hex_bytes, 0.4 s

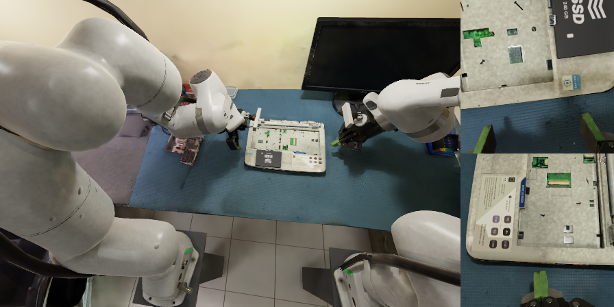R 303 739 401, -56 83 0, 0 0 100, 0. L -47 751 453, 26 97 -4, -17 0 -99, 88. Camera 802, -11 88 46, 99 12 0

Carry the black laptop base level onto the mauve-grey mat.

74B80296F8018057FFFF87CA80B98A800800800000
